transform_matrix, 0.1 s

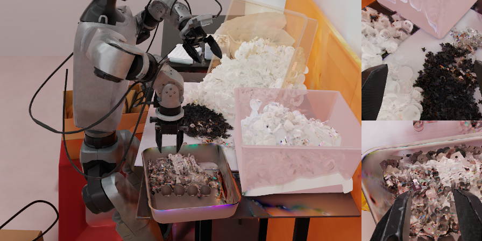R 151 -196 65, -4 10 -99, 100 1 -4, 32. L 258 119 170, 52 -67 -53, -78 -62 2, 69. Camera 189 -1215 698, -1 88 -48, 100 1 0
right matrix: -0.008 0.999 -0.036 0.151 0.995 0.011 0.102 -0.196 0.103 -0.035 -0.994 0.065; gripper: 0.032
left matrix: 0.338 -0.784 0.520 0.258 -0.404 -0.620 -0.672 0.119 0.850 0.017 -0.527 0.170; gripper: 0.069

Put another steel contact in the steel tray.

right matrix: -0.014 0.997 -0.076 0.145 0.996 0.021 0.082 -0.159 0.083 -0.075 -0.994 0.077; gripper: 0.033
left matrix: 0.339 -0.784 0.520 0.258 -0.403 -0.620 -0.673 0.119 0.850 0.018 -0.527 0.170; gripper: 0.071
